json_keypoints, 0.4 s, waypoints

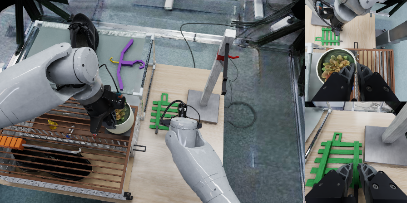R 485 -12 15, 57 2 -82, 3 -100 0, 14. L 346 191 231, -12 -26 -96, -99 -1 13, 2. Camera 86 33 928, 45 7 -89, 15 -99 0
{"right": {"points": [416.4, -13.9, 113.7, 484.5, 5.1, 15.3, 485.7, -28.6, 15.4]}, "left": {"points": [360.5, 222.3, 346.3, 335.0, 190.6, 232.9, 356.8, 190.7, 230.1]}}

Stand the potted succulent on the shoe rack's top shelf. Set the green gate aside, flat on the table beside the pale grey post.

{"right": {"points": [381.0, -35.9, 138.7, 446.8, -14.7, 40.1, 450.3, -34.4, 40.2]}, "left": {"points": [359.8, 239.8, 392.8, 335.9, 208.4, 279.0, 355.7, 208.8, 276.5]}}
